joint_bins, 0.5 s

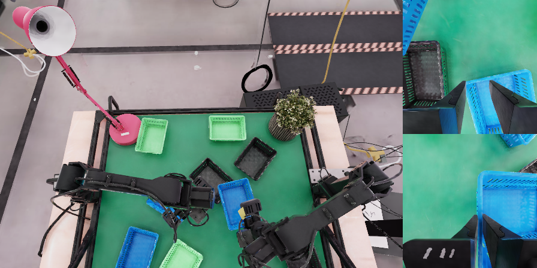R joints 31 98 79 -59 19 14, -129 -124 128, 18 34 -92, 94 21 26, 5. L joints -7 111 90 -58 1 40, -56 53 112, -5 -21 -98, -70 71 -11, 27. Camera -145 17 967, 38 0 -92, -2 -100 -1

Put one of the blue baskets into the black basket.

84 113 108 159 99 33 0 110 146 154 108 152 90 93
